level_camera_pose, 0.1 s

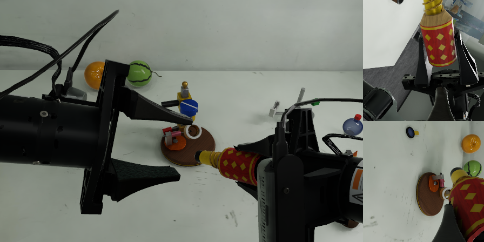R 87 296 243, -57 53 63, -6 -79 60, 40. L -7 231 216, 91 36 21, 21 -83 52, 52. Camera 527, 1 67 74, 100 -1 0
R522574311443553563494421560040 L498558304591536521521417552052

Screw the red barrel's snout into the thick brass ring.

R525576314450558564475419553000
